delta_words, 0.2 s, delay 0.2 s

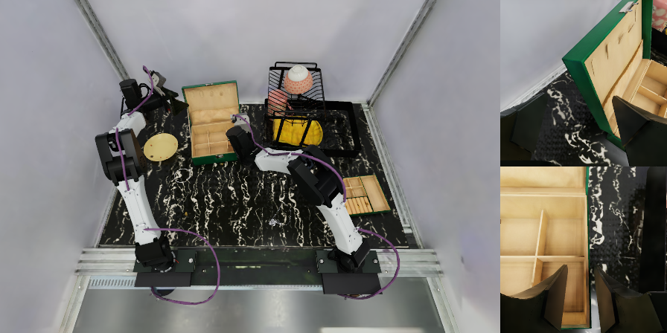R -49 782 594, -12 41 90, 99 -4 15, 34. L -307 684 735, 74 15 66, 67 -3 -75, 83. Camera 849, -2 86 51, 100 2 0

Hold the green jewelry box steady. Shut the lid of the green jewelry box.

R up 6 away 2 tipaway 1 open 1 L up 4 tipaway 0 open 1
